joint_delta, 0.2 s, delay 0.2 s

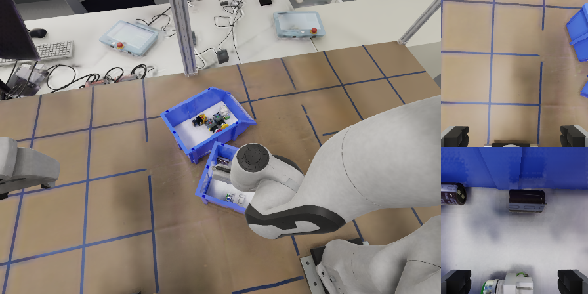R joints 39 12 2 -155 -9 167 124, 305 -102 101, 3 -2 -100, -50 -87 0, 72. L joints 1 -41 1 -154 -1 112 45, 328 373 387, 0 -2 -100, 3 -100 2, 78. Camera 152 9 799, 40 -9 -91, -21 -98 0

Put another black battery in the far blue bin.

R578502377505351508624488
